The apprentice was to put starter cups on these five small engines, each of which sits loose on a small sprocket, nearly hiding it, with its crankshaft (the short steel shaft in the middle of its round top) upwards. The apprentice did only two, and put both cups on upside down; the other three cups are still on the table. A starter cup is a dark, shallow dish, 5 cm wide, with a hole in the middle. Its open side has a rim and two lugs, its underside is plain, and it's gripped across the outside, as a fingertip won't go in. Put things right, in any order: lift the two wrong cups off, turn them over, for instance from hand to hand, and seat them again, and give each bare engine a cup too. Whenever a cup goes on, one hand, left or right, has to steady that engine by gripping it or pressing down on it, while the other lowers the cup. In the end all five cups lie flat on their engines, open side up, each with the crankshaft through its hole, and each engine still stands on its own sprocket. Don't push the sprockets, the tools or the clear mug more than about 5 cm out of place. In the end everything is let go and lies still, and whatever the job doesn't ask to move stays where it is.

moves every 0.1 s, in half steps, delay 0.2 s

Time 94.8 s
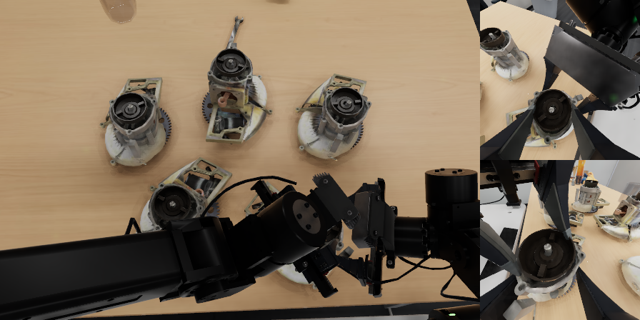C565 R528655292411543517519500598068 L528644293566565538550500413051

L498506497
L496506498
L497506500
L497504500
L499504498
L498504497
L498504497
L499504498
L497504500
L497504500
L499504498500500503519
L499502498500500503519
L496502498500500503517
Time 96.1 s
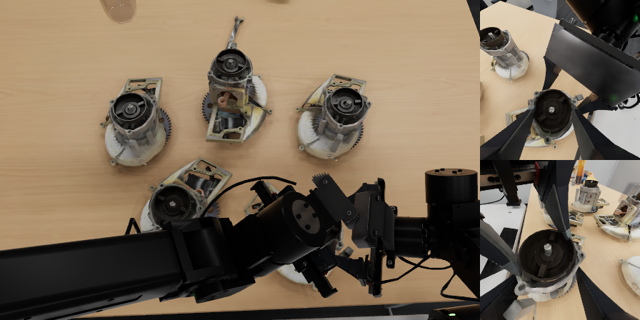C565 R528655292411543517519500598068 L528644293566565538550500413052

L493508498
L493510498
L493508498
L493508498
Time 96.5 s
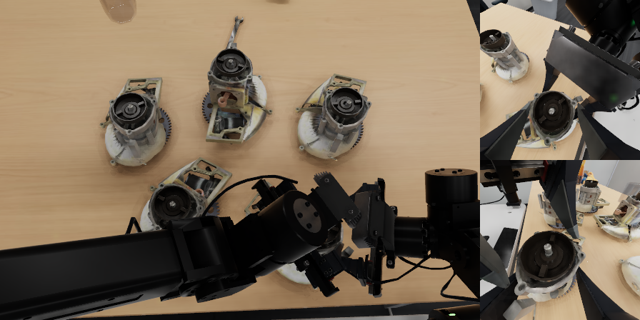C565 R528655292411543517519500598068 L529643293566565538550500413069

L493508498
L493508498
L493510498
L494508499
L496506498
L496506498
L496506498
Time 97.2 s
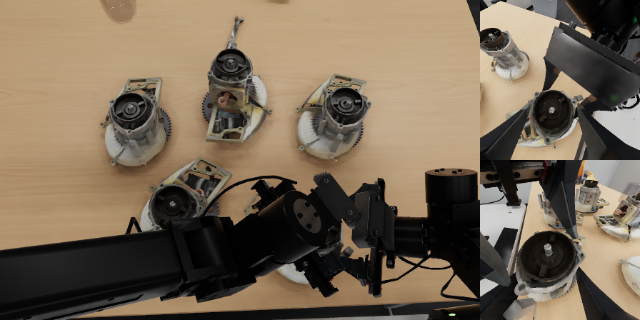C565 R528655292411543517519500598068 L528644293565566538550500413069

L497506500
L497506500
L497504500
L497504500
L497504500
L497504500
L497504500
L497504500
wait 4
R500498500500500500520 L484484492500500500518
R500500500500500500520 L471468485500500500518
R505486496498498501515 L449442471502500499511
R507470489496496505500 L435430462
